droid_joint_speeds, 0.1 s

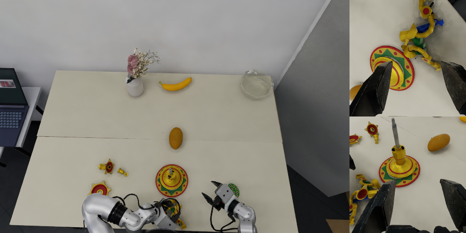R joints -6 -43 -26 -38 34 59 54, 258 -151 147, 59 69 -42, 75 -66 -2, 51. L joints -88 51 -78 -59 -11 65 -51, 184 12 99, 19 -33 -93, -65 66 -37, 56. Camera 72 -42 1107, 46 3 -89, 3 -100 -2

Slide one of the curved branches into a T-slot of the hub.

[-0.01, 0.04, -0.02, -0.03, 0.02, 0.07, -0.05, 0.37, -0.39, -0.70, -0.31, 0.17, 0.03, 0.22, -0.18, 0.30]
